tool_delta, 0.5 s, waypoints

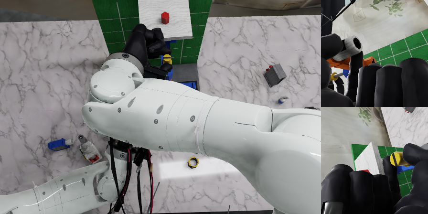R 13 700 327, 65 76 0, 3 -2 -100, 16, tips -12 -143 194, 0 -157 183, -30 -137 94, -13 -136 82, 2 -128 80. L 15 852 238, 95 -32 2, -3 -2 100, 21, tips -29 151 184, -20 170 179, -29 139 86, -18 136 76, 1 130 70. Camera 1124, 0 96 29, 100 0 0

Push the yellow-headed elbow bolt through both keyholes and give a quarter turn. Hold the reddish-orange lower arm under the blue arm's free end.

R494500508499499500484t499500500i500500500 L500500500500500501479t500500500i500500500
